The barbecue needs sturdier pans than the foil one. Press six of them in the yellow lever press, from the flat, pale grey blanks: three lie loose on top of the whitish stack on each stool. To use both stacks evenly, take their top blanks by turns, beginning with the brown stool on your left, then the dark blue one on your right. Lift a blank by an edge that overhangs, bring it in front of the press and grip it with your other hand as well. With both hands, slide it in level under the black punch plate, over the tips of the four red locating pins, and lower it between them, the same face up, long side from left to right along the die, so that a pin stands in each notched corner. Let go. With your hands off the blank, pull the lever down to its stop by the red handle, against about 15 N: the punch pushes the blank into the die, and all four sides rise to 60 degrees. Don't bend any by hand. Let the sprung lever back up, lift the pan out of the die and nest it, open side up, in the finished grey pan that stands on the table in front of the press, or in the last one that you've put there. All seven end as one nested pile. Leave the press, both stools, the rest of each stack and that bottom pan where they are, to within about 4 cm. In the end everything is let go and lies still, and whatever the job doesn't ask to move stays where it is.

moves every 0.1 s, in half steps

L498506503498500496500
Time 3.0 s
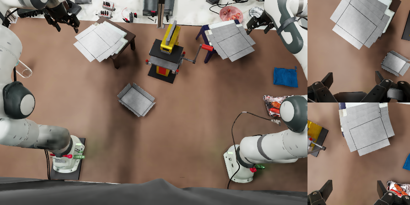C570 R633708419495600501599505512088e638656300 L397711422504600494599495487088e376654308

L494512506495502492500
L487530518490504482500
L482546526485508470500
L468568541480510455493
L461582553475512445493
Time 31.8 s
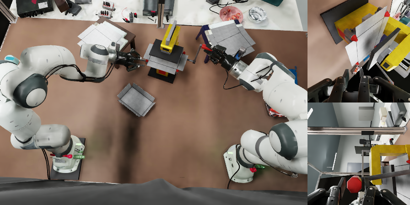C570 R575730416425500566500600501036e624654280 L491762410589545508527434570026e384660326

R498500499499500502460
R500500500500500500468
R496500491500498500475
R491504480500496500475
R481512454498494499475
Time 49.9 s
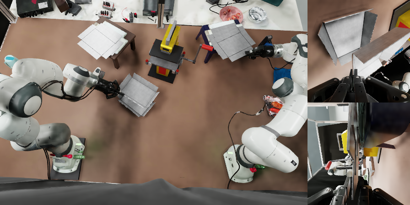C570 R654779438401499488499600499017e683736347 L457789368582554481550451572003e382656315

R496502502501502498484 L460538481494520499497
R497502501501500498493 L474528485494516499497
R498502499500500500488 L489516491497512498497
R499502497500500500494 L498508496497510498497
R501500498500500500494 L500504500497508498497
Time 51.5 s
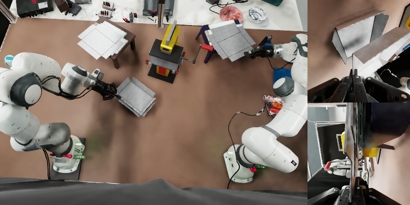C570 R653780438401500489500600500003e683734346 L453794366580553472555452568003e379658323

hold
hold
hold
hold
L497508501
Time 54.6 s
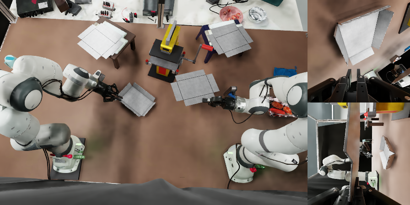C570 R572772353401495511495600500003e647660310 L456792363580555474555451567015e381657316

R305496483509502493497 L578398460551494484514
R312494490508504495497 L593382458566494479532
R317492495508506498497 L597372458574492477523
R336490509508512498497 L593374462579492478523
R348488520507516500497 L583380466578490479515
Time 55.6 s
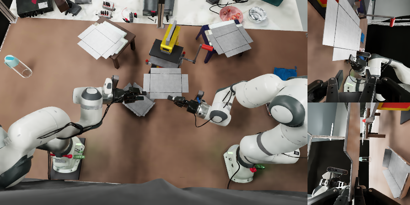C570 R526773358408499538501600503003e628661312 L493754353594532514530406514051e384658267

R413492532501514505497 L513480506521494496500
R432490520502506504497e505532557 L502492508513494501500
R443486513e508524545 L497500510508494502500
R451484508 L492504509503494502500
R455480508503496507497 L492506509502494504500
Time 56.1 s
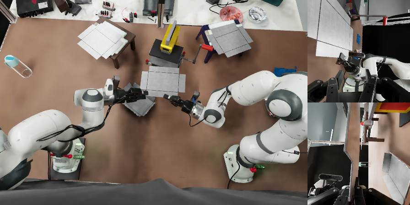C570 R520774361411500545501600503003e627665319 L495750353594528516528404506051e384658265

R458478507503496507497 L492506509501494503500
R457478505503496507497 L492506509501494503500
R463480503502496504497 L493504508
R476488502 L494502506
R488494500 L494502506
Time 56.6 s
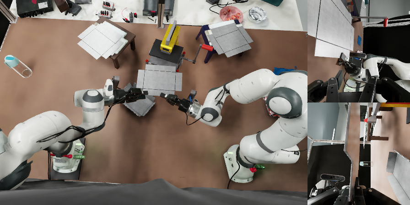C570 R515772362410498544499600504003e628666321 L495751353594529519529404506051e384659264

L495502504
R504502498 L496502502
R504502498
R504500498
R503500495
R503500495
R503500495
R503500495
R502500497
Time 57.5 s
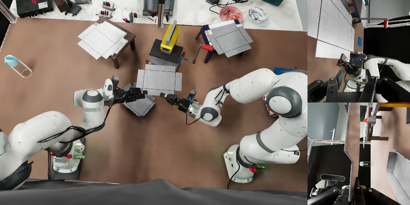C570 R514772362410498544499600504003e628666322 L494751354593530519529405506051e384659263

hold
hold
hold
hold
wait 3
L501508498502500497500
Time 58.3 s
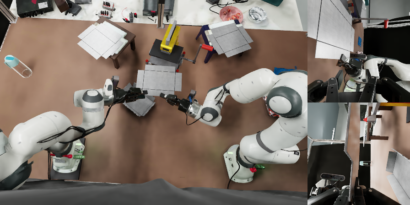C570 R514772362410498544499600504003e628666322 L494751354594530519529404507051e385659264

L504516498502500492500
L507542500506498483500
Re513504510 L510566503508496475500
Re516506512 L513592510510494468500
L517606515510492464500
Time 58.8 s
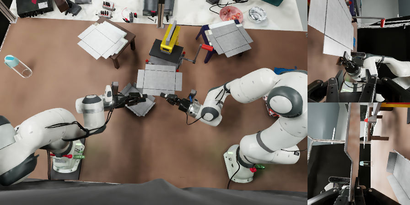C570 R515771362410497544499600504003e629666322 L495759351596517521517401502051e389657274

L520596521506490466500
R496504495 L525584529503488467500e482530875
R493504496e520516526 L531562542501484475500
R495504497e525518529 L537548550499486483500
R498504503 L540534554500488493500
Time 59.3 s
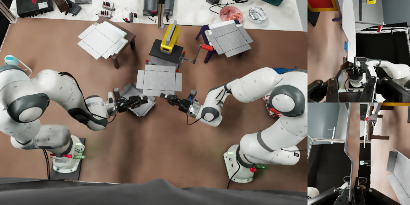C570 R515771361410498543500600505003e631667323 L497770355596501528501400501051e389658317

R499504506 L539522552500490496500
R499504506 L534514544503494499500e487536588
R493500503 L528514538503494502500e487532572
R493496500e517512518 L520518529502496504485
R496496500e520512517 L515520518502498504485
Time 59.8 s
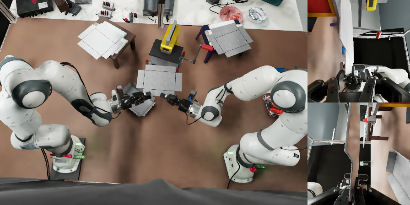C570 R515772362410498544499600504003e633669327 L501769362595498532498400501044e388662328

L512520512501500505475
L511520509501500505485
L510518506501500505478
Re516512516 L510518506501500505485
R498500496e518514516 L509516505502500504482e482520541
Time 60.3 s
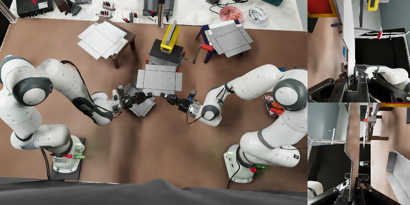C570 R515772362410498544499600504003e636671329 L502771362595500532499400500016e387663331

L506512506501500503487e481518540
L504506505500500500488
L503502502500502500494
Re513510513 L502500497500502500495
Re513508510 L502498497
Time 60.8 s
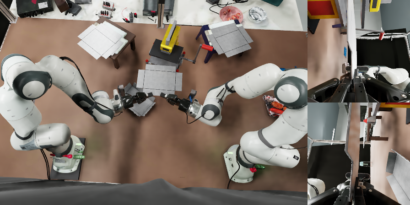C570 R515772362410498544499600504003e638672331 L503772364595500533500400501003e385666336

R500498507 L503496507500504500500
R500496519502502501497 L503496518500506500500
R502496550500508500497 L506496552500510500497
R505496578500514500497 L507496581498514499497e481518531
R506496606499520502497e514522523 L511496614498518499497
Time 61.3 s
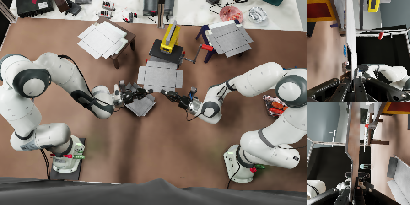C570 R516771369412497547499600505003e641674332 L503771370596500527500400498003e383667339

R509498625497524501497e516528528 L515498635496520500497
R511502633497526501497 L517502643494522499497
R512506636496526500497 L518506644493522500497
R511510626496524500497 L517512634493520500497
R511514617496524500497 L518516625491516499497
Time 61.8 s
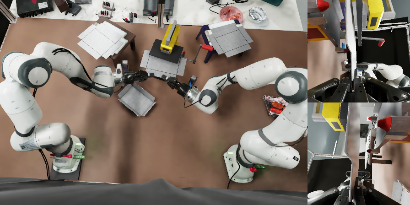C570 R518769393418496558499600506003e644678337 L505769396599499513500400497003e379674349

R510518604496522500497e501536533 L517520611491514499497
R510520595496522500497e501538533 L517522604492514502497
R508520575496518500497 L514522581492512502497
R507518558496516500497 L511520563492508502497
R503516534496512500497 L508518537492504502497
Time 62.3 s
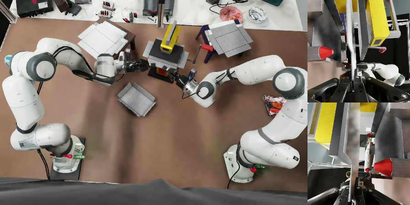C570 R519770407424496565499600506003e646684342 L507770411600498505499400497003e379683357

R501512517496508500497e494508506 L508514519492502502497
R500510507497506498497e492500502 L505512508492502505497
R498506503 L503510502492502505497
R499504502 L504508500492502505497
R500504500 L504506500492502505497
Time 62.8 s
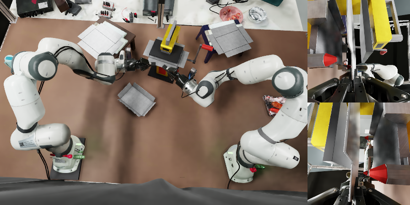C570 R519771409425496566499600505003e647686344 L508771414600499505499400498003e379685358

L504506498493502503497
L503502495
R498498496 L501500494
R498496496 L501498491
R498496496 L501496491
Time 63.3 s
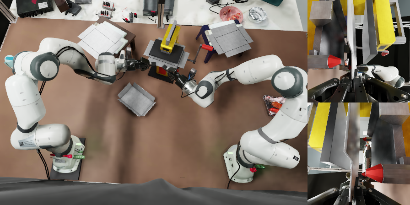C570 R520772410427498568500600503003e646686344 L508772414600500504500400501003e380685358

R498494496 L501496491
R498494496 L501496491
R498496496 L501496491
R498496496 L501496491
R499498495 L501498491
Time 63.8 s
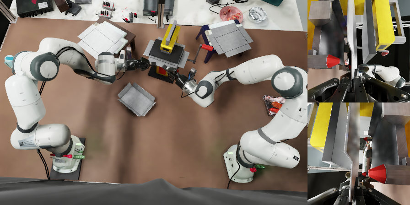C570 R519772409426498567501600505003e646685343 L508772414600500504500400501003e380685358

R498498496 L502498492
L501498494
L502498497
L502498497
L504496498
L503496499
R499500502 L501500498
R496504502 L500504500501498498497
R496512502498498503497 L498510499
R495518504e517534522 L498516499
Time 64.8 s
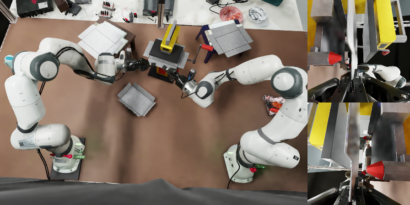C570 R519772409426498567501600504003e645685343 L507773413600501504501400501003e380684358

R497522505e523542528 L499522502
R499528506 L501526503
R499532509 L501532505
R500536512 L503534507
R500534512e533566538 L502534508504496498497
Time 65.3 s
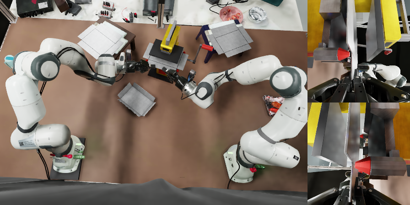C570 R519775407425499566500600502003e646688345 L507776412600502504502400503003e381685358

R501532514e535568540 L503532511505496496497
R500526516 L503526514507496497497
R501522514 L504522512505498496497
R503520511503502499532 L507520509505498496532
R504518509503502499532e542558528 L508518507505498496532
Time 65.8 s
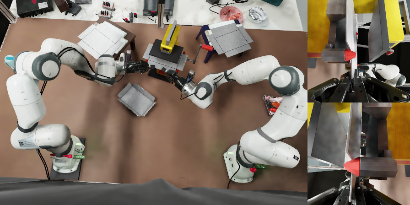C570 R518777408425498566500600504009e647692347 L507778412600502504502400503009e381687359

R504516509503500499530e541554525 L508516507505498496531
R508518507500502500521 L501512514505496496521
R511524504496502500512 L497508521505496496512
R507522500 L495504523502496497500
R501518494 L497498517
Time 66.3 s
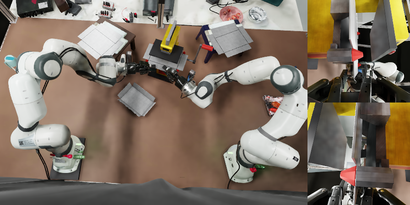C570 R519778410426496567500600505035e652697350 L508780413600501504501400501036e381689361

R496512491 L498494508
R495504492 L499494502
R496500495 L498494499
L497496498
L497496498
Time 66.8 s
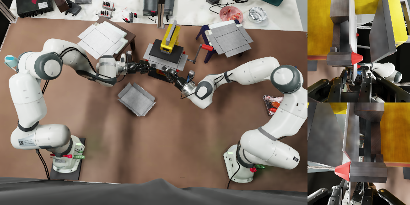C570 R519779409425497566500600504035e653699350 L508780413600500505500400500036e381690361

L497498498
L497498498
L498498496
L499498495
L499498495
L499498495
L500498496
hold
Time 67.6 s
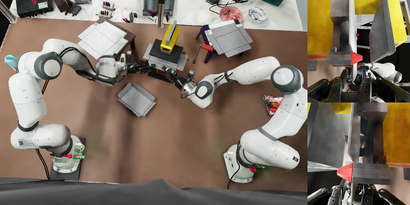C570 R519779410425497566501600505035e652698350 L508780413600500505500400501036e381689361

R501504498
R501504498
R503504499
hold
hold
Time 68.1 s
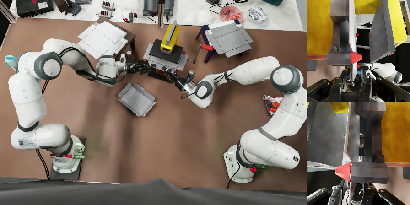C570 R519779409425498566501600504035e652698350 L508780413600500505500400501036e381689361

hold
hold
hold
R500498488502500501500 L491500492
R501498479502498501500 L486500485
R498496457502492501506 L470498465
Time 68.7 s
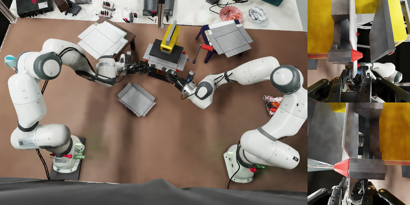C570 R518780408424499565501600503036e652697350 L507780412600500505500400501036e380688361

R498492438502488501506 L457494451
R505482433503486502509e529490487 L456490453499500502504
R514470434502486504500e539484482 L458486458494498506500
R539450447504492505509 L467476478483500513500
R563434454504494505505 L476466493473502518500
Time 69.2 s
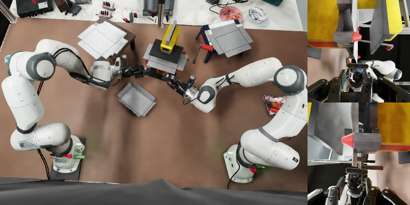C570 R520779397421500561501600502048e655694346 L500779405600503504503400506039e377682356

R594412456504496505511 L477456507456498530492
R615394453503498502507 L476452513446494540492
R637384463504498500509 L472446511441486544489
R648382472504498498500 L469442509437480546500
R652386496502500497500 L466446505437476542500
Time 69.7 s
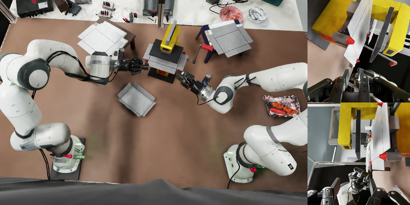C570 R541761393421498562499600501062e672680327 L496770409597525507520411540026e380669342

R652390515e586432314 L465450504440474538500
R648388529504502498500e593468327 L468460502448476532500
R644382540504504500500 L473468502457480525500
R637374543508504502500 L483478501468486518500
R630364543509504505500 L489486503476490513500
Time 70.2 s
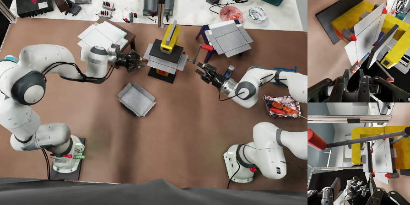C570 R567749397423506563504600495062e685672299 L491763409591542509526430567026e382661328

R614364543512504507500 L496494502485494510500
R604364544514504508500 L501498503491496507500
R576378548515504509500 L502500504496498507500
R553390551516502508500 L502498504
R520408559516502508500 L504498505
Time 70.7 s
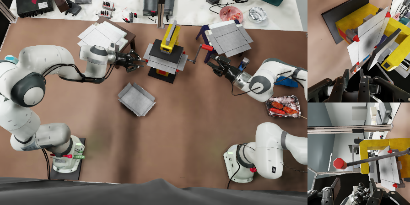C570 R581738403425506565502600493062e695678289 L490763409589544509526434571026e383660327

R495424567516500505500 L507496504
R473438572515500502500e471484548 L507494504
R464450579513500501500e457474560 L509494505
R469454575513502501482 L506496506
R478452568513504501482 L504498505
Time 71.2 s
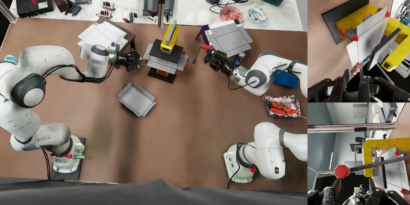C570 R575736410423505563501600494054e691676296 L490762409588546509527435571026e383660326

R493450554515506502485
R507450546514506504495
R518448544513508506500 L499504502
R524448542513508506500 L499504502
R524446542512508507500 L499504502
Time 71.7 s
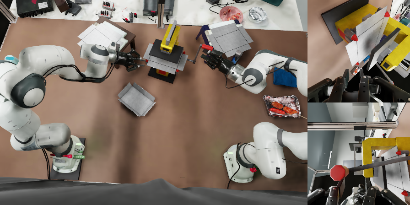C570 R572737411422506563503600495044e687674299 L491762409588546509527435571026e383660326

R524446542512508507500 L499504502
R525448541513508506500 L499504502
R525448541513508506500
R525448541513508506500
R525450541513508506500
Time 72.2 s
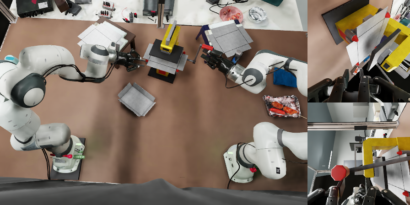C570 R572736411422505563502600495044e687674299 L490762409588546509527435571026e383660326

R525450541513508506500
R525450541513508506500
R525450541511508504500
R525450541511508504500
R525452541511508504500
R525452541511508504500
R525452541511508504500
R523450532511508504500
R519450523511508504500
R512448507511508504514
R508448491511508504514
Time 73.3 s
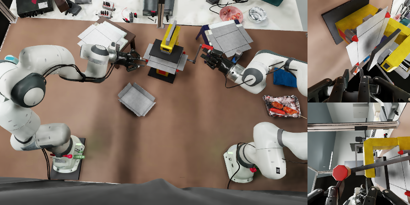C570 R571735411423504564501600494051e687673299 L490762410588546509527435571026e383660326

R506450483512506503515
R505458477513504501506
R508464484514504499500
R510466492514504499500
R514466508513504501500
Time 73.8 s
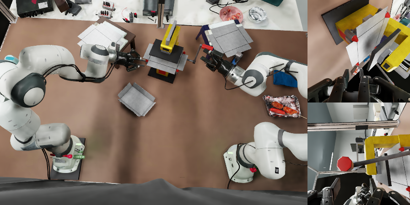C570 R570734408424504564501600494062e687673296 L490762410588546509527435571026e383660327

R518466520513502501500
R523466535513502501493
R528468550513502501493
R525468552513502501493
R516468547513500501500
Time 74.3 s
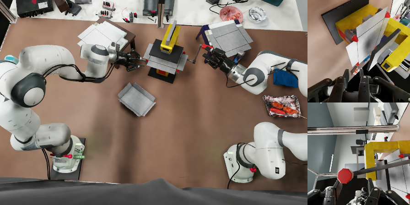C570 R574734413425504566501600495054e687673297 L490762410588546509527435571026e383660327

R506466532512498503500
R505472522511498502500
R504472516509498501500
R503472514509498501500
R503472511509496501500
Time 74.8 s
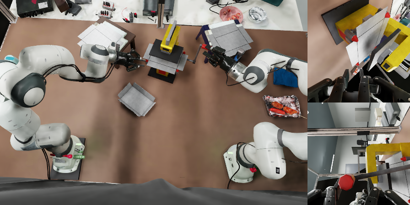C570 R574733415425503566500600496052e687673299 L490762410588546509527435571026e383660327

R503472511509496501500
R503476511508498502500e501500498
R501480505506500501500e501500498
R500488500
R499494497
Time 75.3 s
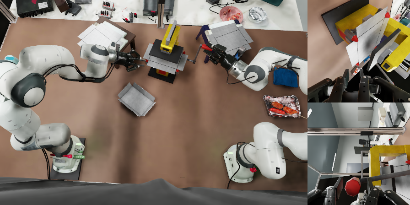C570 R575731417425500566500600499052e687673299 L490762410588546509527435571026e383660327

R499496497
R499496497
R499498497
hold
hold
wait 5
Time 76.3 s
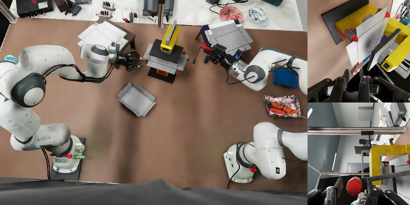C570 R574730416425500566500600500052e687673299 L490762410588546509527435571026e383660327

hold
hold
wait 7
R500498500499500502460
R500498500499500502460
R500500500499500502460
